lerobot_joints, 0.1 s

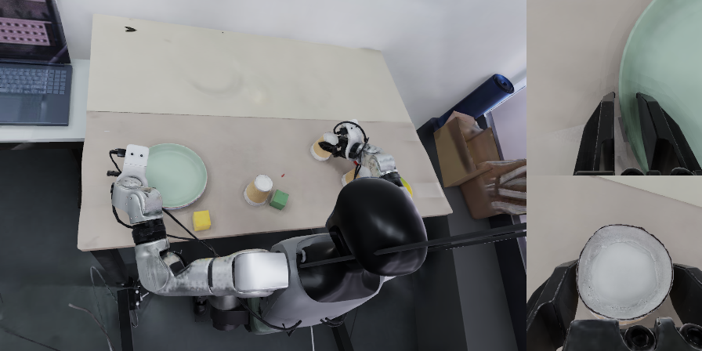R joints -49 -55 28 25 51 38 21, 409 -217 61, 70 29 -65, 38 -93 -1, 56. L joints -14 56 19 4 -16 59 -38, 308 355 35, 66 0 -75, -12 -99 -11, 15. Camera -80 304 806, 42 -32 -85, -14 -95 29
{"right_j1.pos": -49.0, "right_j2.pos": -54.9, "right_j3.pos": 27.7, "right_j4.pos": 25.2, "right_j5.pos": 50.9, "right_j6.pos": 38.2, "right_j7.pos": 21.5, "right_grip.pos": 68, "left_j1.pos": -13.6, "left_j2.pos": 55.6, "left_j3.pos": 19.2, "left_j4.pos": 4.1, "left_j5.pos": -15.7, "left_j6.pos": 59.2, "left_j7.pos": -38.0, "left_grip.pos": 18}

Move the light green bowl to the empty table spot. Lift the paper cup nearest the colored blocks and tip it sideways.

{"right_j1.pos": -51.6, "right_j2.pos": -58.6, "right_j3.pos": 26.2, "right_j4.pos": 21.4, "right_j5.pos": 53.5, "right_j6.pos": 44.5, "right_j7.pos": 21.1, "right_grip.pos": 64, "left_j1.pos": -19.1, "left_j2.pos": 61.9, "left_j3.pos": 19.4, "left_j4.pos": 14.2, "left_j5.pos": -19.6, "left_j6.pos": 60.9, "left_j7.pos": -48.4, "left_grip.pos": 0}
